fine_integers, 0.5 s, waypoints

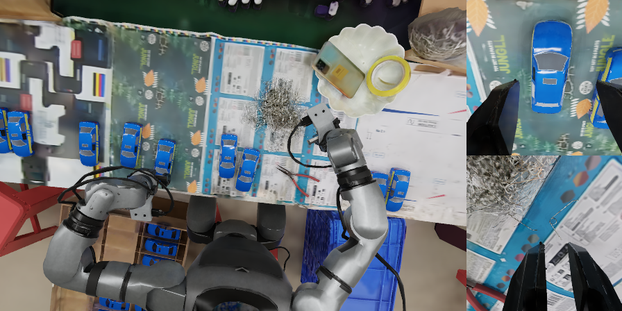R 306 -191 34, -2 0 -100, 57 -82 -2, 18. L 156 232 90, -4 0 -100, 1 100 0, 61. Camera 363 53 804, -18 -2 -98, 12 -99 0
30554,-19085,3444,-29907,-9303,348,1765,15626,23152,9042,-111,-30993,29,6125

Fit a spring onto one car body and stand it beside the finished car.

31068,-18888,3913,-29914,-9347,98,1718,15791,23024,8302,-716,-31221,-89,6098
